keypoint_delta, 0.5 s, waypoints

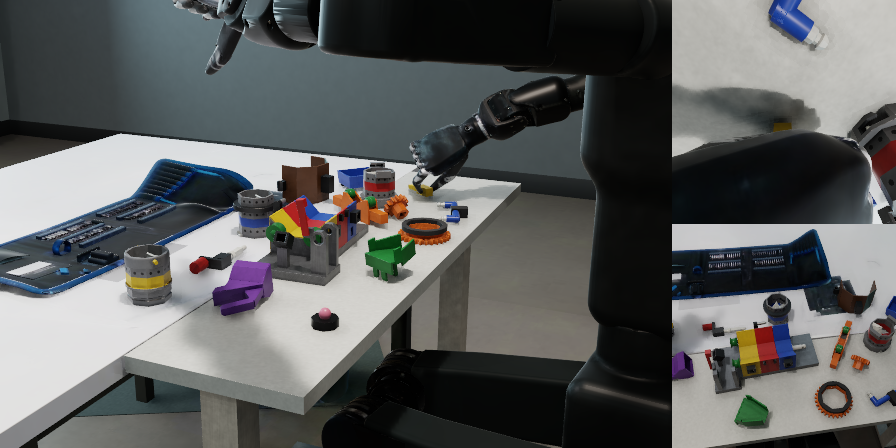R 172 452 1630, -15 94 30, -89 0 -45, 15, tips -33 90 167, -35 131 177, -33 94 115, -52 95 113, -70 99 108. L -167 122 1156, -37 75 55, -12 -63 77, 86, tips 2 72 167, 4 172 177, 14 99 111, 32 102 111, 50 107 111. Camera 466, 0 30 95, 100 0 0

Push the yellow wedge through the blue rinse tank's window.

R512417435451492500482491505 L500500500500497503501503497t500500500
